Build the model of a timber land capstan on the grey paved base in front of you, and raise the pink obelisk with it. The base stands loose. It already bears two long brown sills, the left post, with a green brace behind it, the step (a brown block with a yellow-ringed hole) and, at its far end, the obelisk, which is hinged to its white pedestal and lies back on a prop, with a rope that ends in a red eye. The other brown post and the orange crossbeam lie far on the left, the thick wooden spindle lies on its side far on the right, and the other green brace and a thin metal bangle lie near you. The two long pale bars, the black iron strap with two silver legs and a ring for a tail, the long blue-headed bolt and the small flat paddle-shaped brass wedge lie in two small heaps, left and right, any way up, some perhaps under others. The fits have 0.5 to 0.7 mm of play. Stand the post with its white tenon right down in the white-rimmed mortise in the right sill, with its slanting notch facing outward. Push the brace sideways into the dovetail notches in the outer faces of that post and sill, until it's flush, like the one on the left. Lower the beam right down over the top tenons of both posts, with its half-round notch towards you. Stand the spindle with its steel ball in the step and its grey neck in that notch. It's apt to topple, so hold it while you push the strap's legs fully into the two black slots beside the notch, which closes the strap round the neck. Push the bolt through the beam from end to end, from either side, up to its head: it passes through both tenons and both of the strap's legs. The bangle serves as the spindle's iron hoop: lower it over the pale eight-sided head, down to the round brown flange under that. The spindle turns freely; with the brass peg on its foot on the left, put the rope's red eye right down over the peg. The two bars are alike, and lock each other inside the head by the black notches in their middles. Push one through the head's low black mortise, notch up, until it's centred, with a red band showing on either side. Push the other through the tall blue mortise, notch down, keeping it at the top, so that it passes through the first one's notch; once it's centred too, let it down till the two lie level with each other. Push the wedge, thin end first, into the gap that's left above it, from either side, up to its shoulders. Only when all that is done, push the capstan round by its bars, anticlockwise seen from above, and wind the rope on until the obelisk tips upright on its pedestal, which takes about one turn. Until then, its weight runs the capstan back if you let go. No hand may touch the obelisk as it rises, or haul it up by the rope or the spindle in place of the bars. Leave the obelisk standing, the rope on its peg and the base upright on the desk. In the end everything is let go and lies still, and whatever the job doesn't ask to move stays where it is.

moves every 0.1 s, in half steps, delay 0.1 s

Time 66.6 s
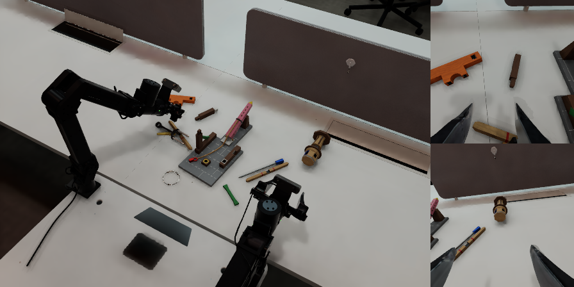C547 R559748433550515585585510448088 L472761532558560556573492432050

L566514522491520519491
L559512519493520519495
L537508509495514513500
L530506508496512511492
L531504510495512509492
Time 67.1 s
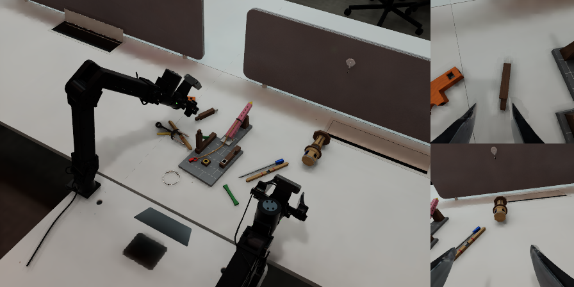C547 R559748433550515585585510448088 L485764537555570546566497425041

L533504509495512509500
L527502505497510508500
L521502501498508505500
L518500500497506504500
L517498503497506504500
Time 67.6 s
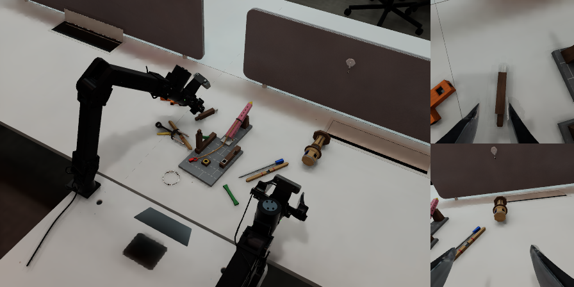C547 R559748433550515585585510448088 L491766541553575540561499421034

L516498501497506504500
L516498501497506504500
L513498500499506503500
L510498498
L505496497
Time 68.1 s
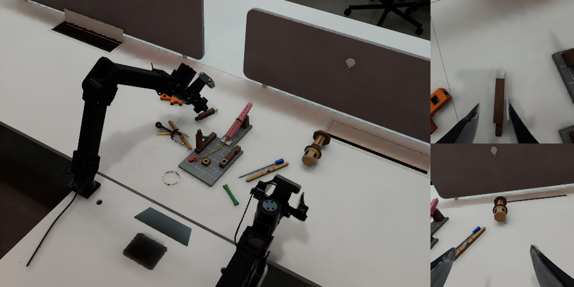C547 R559748433550515585585510448088 L494767542552577538559500419034

L504494498
L504492498
L503494496
L503494496
L504494498
L502496499
L502496499
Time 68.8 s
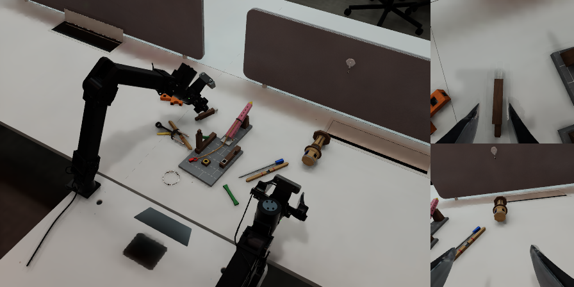C547 R559748433550515585585510448088 L495767542552577537558500419034

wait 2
L510526507
L518550511
L516544510
L513528509
L517520512
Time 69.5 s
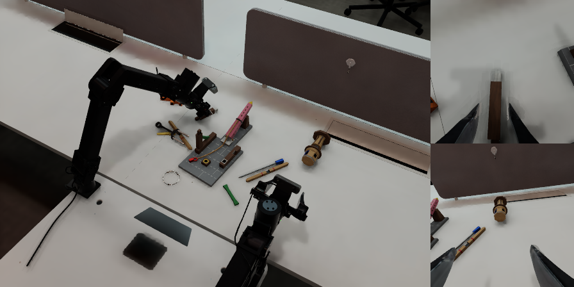C547 R559748433550515585585510448088 L497773543552578536558500418034

L516524510
L513522509
L509510509
L504504505
L502502504502500499467
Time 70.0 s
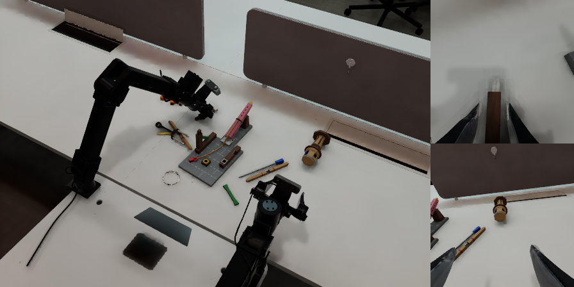C547 R559748433550515585585510448088 L500777544552577536557500418034

L502504504502500499467
L501504502500500500481
L499504503500500500487
L498504501500500500487
L500504500500500500487
L500494500
